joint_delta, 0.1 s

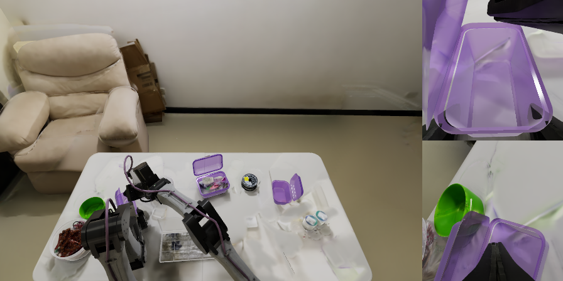R joints 46 153 130 -16 -29 26, 409 343 80, 13 82 -56, 60 -51 -61, 0. L joints 15 119 15 81 -10 -4, 347 323 24, 83 40 -38, 43 -90 0, 55. Camera -55 -18 911, 68 0 -73, 0 -100 0

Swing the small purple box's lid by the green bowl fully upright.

R512505526492506514500 L500500500500500499491
